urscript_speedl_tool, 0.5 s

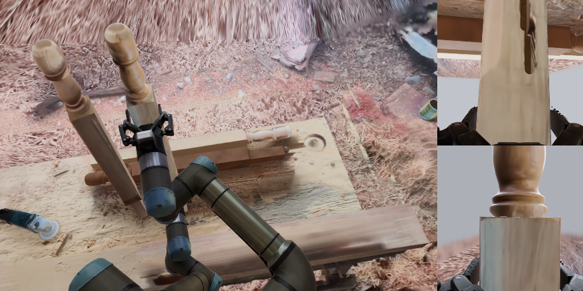R -258 796 660, -23 -5 97, 97 -1 23, 87. L -258 1251 653, -23 24 94, -97 1 -24, 87. Camera 1483, -4 83 55, 100 5 0

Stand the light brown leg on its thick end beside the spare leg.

speedl(in_tool([0.002, -0.001, -0.059, 0.00, 0.00, 0.01]), a=5) # right
rq_move(0) # right
speedl(in_tool([0.000, 0.000, -0.058, 0.00, 0.00, 0.00]), a=5) # left
rq_move(0) # left
